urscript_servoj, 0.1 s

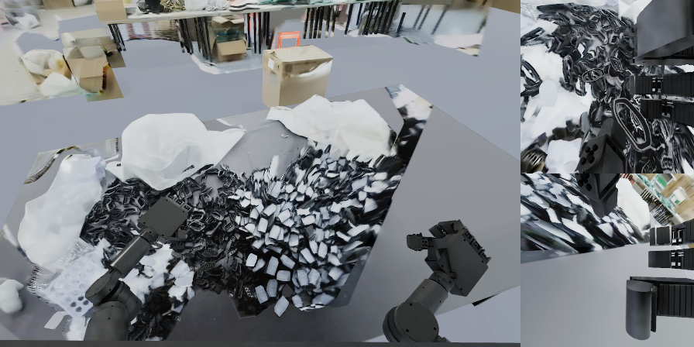R joints -110 88 -135 104 69 96 119, 418 -456 221, 71 15 -69, -15 99 6, 57, tips -59 -58 142, -74 -124 140, -50 -142 138, -6 -90 64. L joints -81 -115 -122 82 -87 -51 -34, 511 273 131, 6 17 -98, 100 4 7, 25, tips -56 88 123, -61 127 121, -29 129 117, -11 105 32. Torso joints 161. Base. Camera 56 -1 831, 71 0 -70, 0 -100 0
servoj([-1.9224, 1.5408, -2.3483, 1.8203, 1.2011, 1.6779, 2.0765]) # right
rq_move(137) # right
set_thumb([-0.059, -0.058, 0.142]) # right
set_index([-0.074, -0.124, 0.140]) # right
set_middle([-0.050, -0.142, 0.138]) # right
set_ring([-0.006, -0.090, 0.064]) # right
servoj([-1.4179, -2.0014, -2.1278, 1.4355, -1.5162, -0.8903, -0.5948]) # left
rq_move(205) # left
set_thumb([-0.056, 0.088, 0.123]) # left
set_index([-0.061, 0.127, 0.121]) # left
set_middle([-0.029, 0.129, 0.117]) # left
set_ring([-0.011, 0.105, 0.032]) # left
set_torso([0.161])
set_base([0.000, 0.000, 0.0000])

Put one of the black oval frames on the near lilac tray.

rq_move(131) # right
set_thumb([-0.059, -0.059, 0.142]) # right
set_index([-0.073, -0.123, 0.140]) # right
set_middle([-0.049, -0.141, 0.138]) # right
servoj([-1.3889, -1.9810, -2.1617, 1.4385, -1.6627, -0.8323, -0.5232]) # left
rq_move(210) # left
set_thumb([-0.057, 0.088, 0.123]) # left
set_middle([-0.029, 0.128, 0.117]) # left
set_base([0.000, 0.000, -0.0001])
